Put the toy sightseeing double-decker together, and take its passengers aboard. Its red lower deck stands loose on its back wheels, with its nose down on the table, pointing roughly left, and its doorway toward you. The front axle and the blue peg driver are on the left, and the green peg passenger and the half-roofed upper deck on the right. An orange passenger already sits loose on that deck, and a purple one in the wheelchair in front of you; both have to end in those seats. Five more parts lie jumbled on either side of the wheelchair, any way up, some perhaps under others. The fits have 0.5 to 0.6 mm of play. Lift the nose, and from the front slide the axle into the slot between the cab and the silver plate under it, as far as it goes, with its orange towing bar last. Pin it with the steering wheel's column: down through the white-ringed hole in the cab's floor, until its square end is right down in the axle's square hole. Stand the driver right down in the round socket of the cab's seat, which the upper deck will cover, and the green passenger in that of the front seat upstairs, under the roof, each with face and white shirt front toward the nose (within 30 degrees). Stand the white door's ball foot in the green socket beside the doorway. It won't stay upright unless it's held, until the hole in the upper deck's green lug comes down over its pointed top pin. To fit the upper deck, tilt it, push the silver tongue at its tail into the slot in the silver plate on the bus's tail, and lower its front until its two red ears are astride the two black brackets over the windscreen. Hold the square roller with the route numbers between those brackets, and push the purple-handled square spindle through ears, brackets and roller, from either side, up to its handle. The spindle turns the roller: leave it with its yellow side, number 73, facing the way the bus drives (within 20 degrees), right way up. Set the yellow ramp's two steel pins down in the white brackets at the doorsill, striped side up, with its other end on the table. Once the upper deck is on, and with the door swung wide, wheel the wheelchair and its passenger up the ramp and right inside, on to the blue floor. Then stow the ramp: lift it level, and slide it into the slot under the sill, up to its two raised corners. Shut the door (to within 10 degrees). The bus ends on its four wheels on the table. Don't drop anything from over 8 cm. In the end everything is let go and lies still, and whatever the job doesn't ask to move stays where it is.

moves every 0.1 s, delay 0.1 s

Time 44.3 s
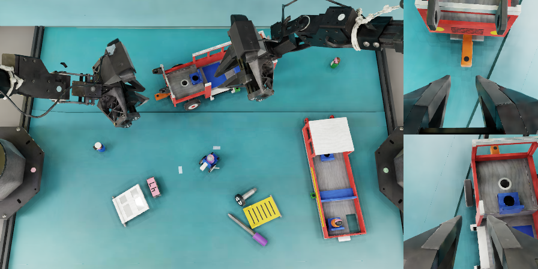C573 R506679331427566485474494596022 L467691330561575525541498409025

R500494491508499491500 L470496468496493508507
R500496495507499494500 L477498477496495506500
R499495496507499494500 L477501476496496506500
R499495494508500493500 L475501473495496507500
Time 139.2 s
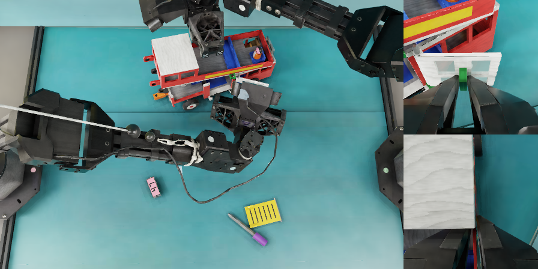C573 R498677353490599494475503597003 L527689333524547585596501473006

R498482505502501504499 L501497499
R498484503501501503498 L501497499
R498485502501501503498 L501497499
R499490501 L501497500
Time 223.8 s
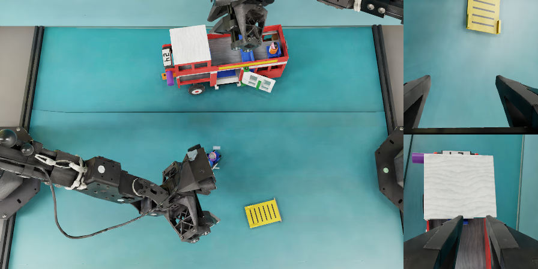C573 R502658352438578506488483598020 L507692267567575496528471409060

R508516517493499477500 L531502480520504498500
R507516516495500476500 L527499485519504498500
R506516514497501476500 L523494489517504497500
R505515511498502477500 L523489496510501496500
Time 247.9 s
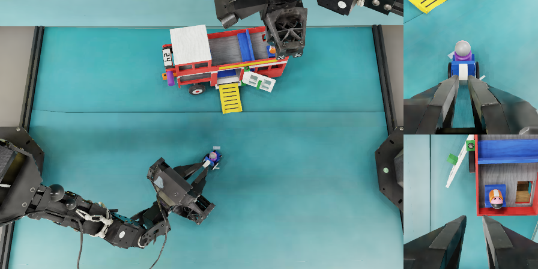C573 R535660343500600499487501599014 L501696291561541568574500433007

L507495508501489500494
L510496510501484500494
L514497514501480499494
L517498515501478499494
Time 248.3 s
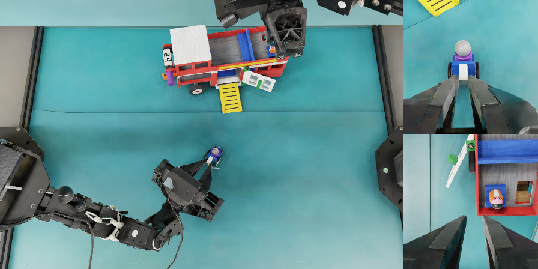C573 R535660343500600499487501599014 L503695293551541576583502444007

L519499518500478499494
L520498519500478499494
L521498520501478499494
L521498521501478499494
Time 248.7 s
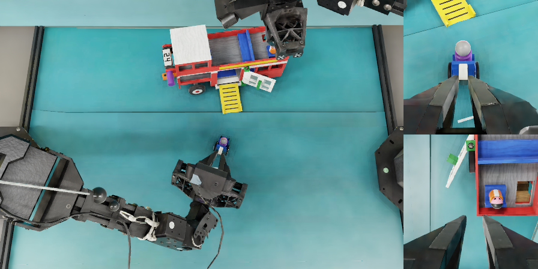C573 R535660343500600499487501599014 L509695299529541586594502467007

L519498520501478499494
L516497519501480499494
L512497514501485499494
L510496511500488499494
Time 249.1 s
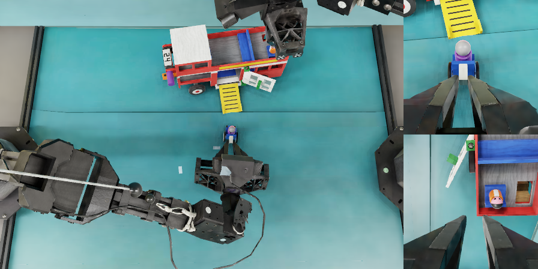C573 R535660343500600499487501599014 L515696305506541591600503492007

L509496509500489499494
L507497509501489499494
L505497507501493499494
L504497506501496498494
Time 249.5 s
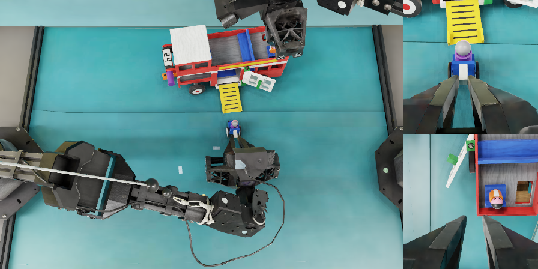C573 R535660343500600499487501599014 L517696308494541591600503505007

L504497507501497498494
L505497508501496498494
L505497509501496498494
L503498507501497499494
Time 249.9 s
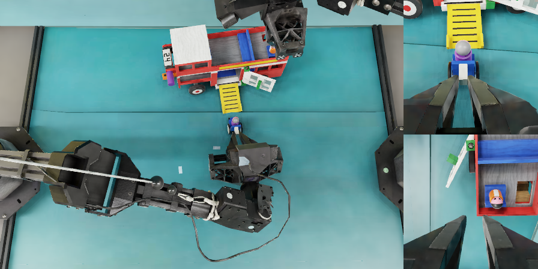C573 R535660343500600499487501599014 L518696310490541591599501510007

L502497505
L502497501
L502497501
L502497501
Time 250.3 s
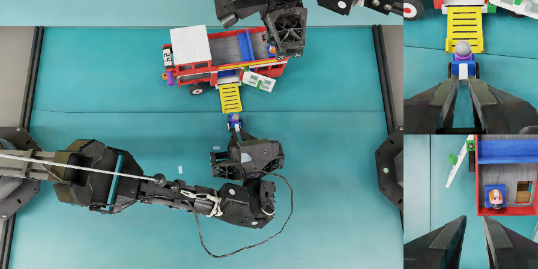C573 R535660343500600499487501599014 L518696311488540591599501512007

L502497501
L502498501
L501498501
L501497500
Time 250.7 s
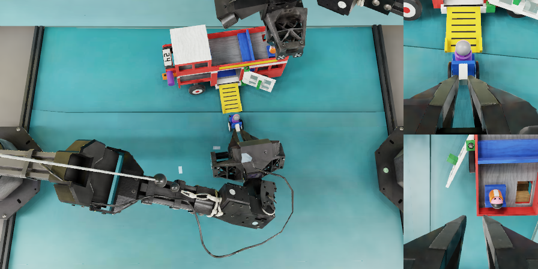C573 R535660343500600499487501599014 L518696311489541591599501512007

L500498501
L501498500
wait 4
L497502507503499500494
L495505514506499500494
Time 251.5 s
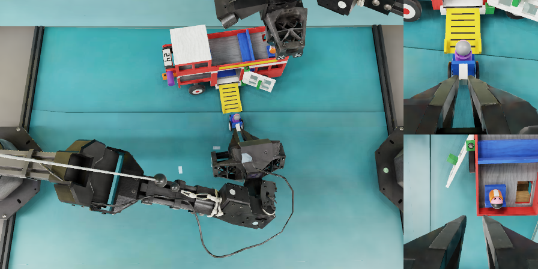C573 R535660343500600499487501599014 L519695312489540591599501512007

L496504517512499500494
L497504517517499501494
L497503514515500502494
L498501512512500502494
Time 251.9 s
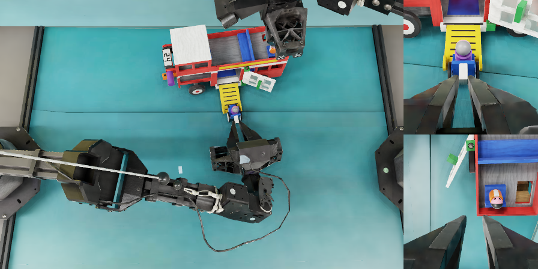C573 R535660343500600499487501599014 L518696317488526596599499513007

L499492516506500500494
L498486520502500498494
L497489517
L498491512500500498494
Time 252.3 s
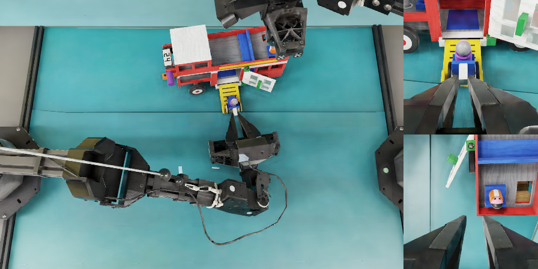C573 R535660343500600499487501599014 L517696322488519598599500512007

L499494508500500500494
L499496505
L499498506
L498499507499500501494
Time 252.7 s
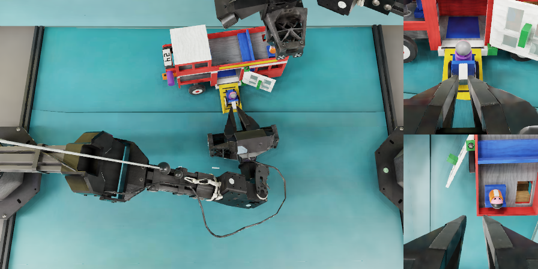C573 R535660343500600499487501599014 L517695325488518598599500512007

L498499506
L497499505
L498498502
L498499502
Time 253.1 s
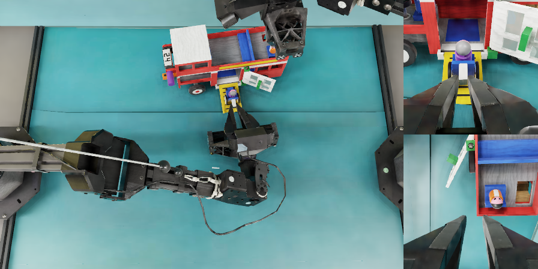C573 R535660343500600499487501599014 L517695326488518598599500512007

L498499502
L498499502
L498499502
hold
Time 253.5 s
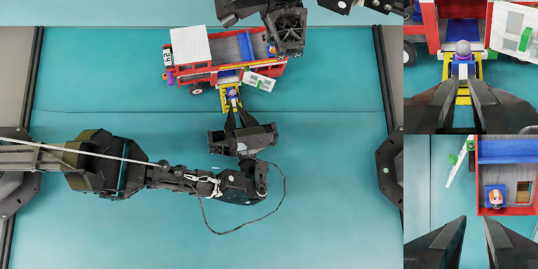C573 R535660343500600499487501599014 L517695327488518598599500512007

hold
hold
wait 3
L499499507
L497497513501500499494
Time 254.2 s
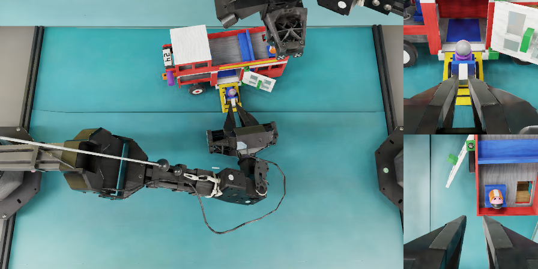C573 R535660343500600499487501599014 L516695327488519597599500512007

L496496519
L496495522
L497495518497500500494
L497497516493500500494
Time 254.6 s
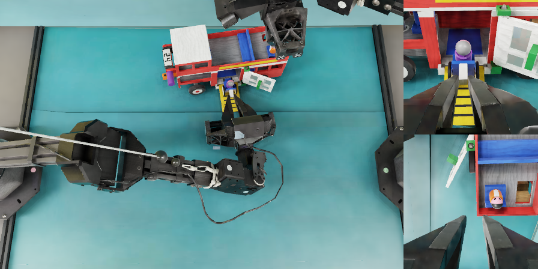C573 R535660343500600499487501599014 L515693333488519597599500512007

L498496515493501500494
L498495516496501500494
L498497516
L497498516
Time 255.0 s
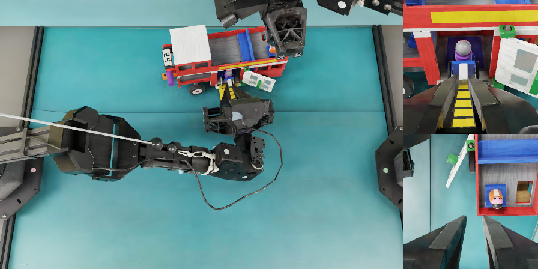C573 R535660343500600499487501599014 L514692338488525596599501512007

L499500512
L499500509
L500500507
L500500506
